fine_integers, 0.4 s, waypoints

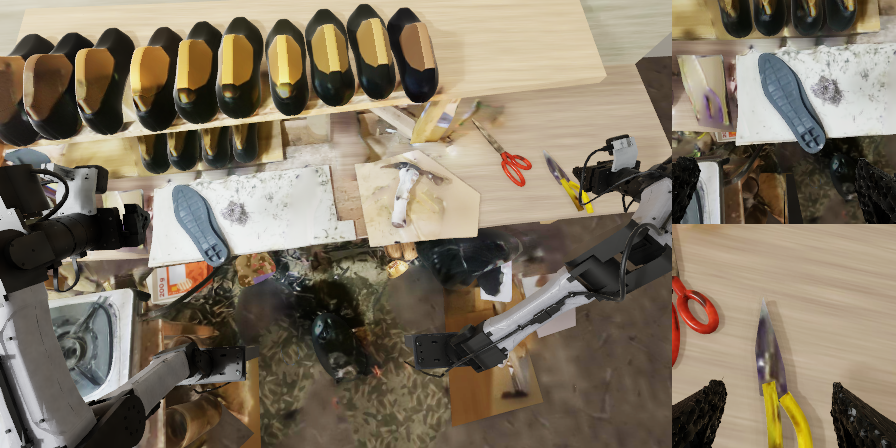R 424 -701 82, 66 8 -74, 17 -98 5, 64. L 273 353 316, 49 0 -87, -1 -100 -1, 94. Camera 67 -20 878, 30 -2 -96, -6 -100 0
42417,-70064,8227,-29056,-2810,-11206,6418,27264,35319,31591,-30360,183,-7960,9398

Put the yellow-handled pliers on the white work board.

42155,-70131,7280,-28758,-2754,-10816,6344,27254,35311,31616,-30357,187,-7975,9400
